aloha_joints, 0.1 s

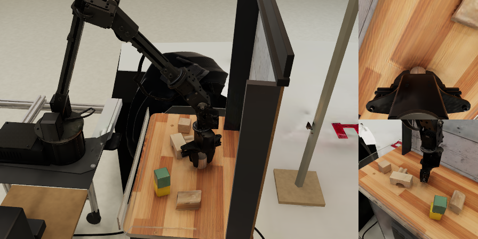R joints 4 20 27 0 41 65, 308 24 21, 2 0 -100, -88 -48 -1, 27. Camera 301 -599 613, -6 79 -61, 100 7 1
[0.067, 0.350, 0.476, 0.005, 0.716, 1.133, 0.49]

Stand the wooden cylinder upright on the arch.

[0.066, 0.307, 0.449, 0.006, 0.794, 1.079, 0.25]
